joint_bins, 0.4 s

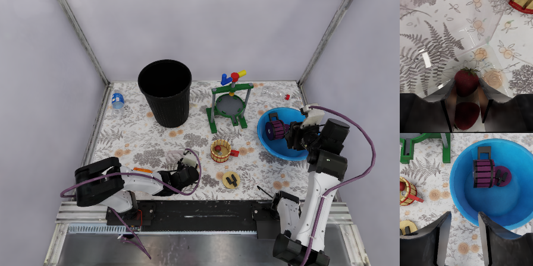R joints -24 44 59 -51 -29 -18, 226 -324 276, 85 15 -51, 17 -98 0, 39. L joints -70 84 25 9 -36 -34, 180 63 21, 74 -28 -62, -37 -93 -2, 28. Camera -177 8 961, 51 1 -86, 1 -100 -1

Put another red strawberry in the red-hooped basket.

128 128 128 128 128 128 117 122 97 167 53 133 127 72
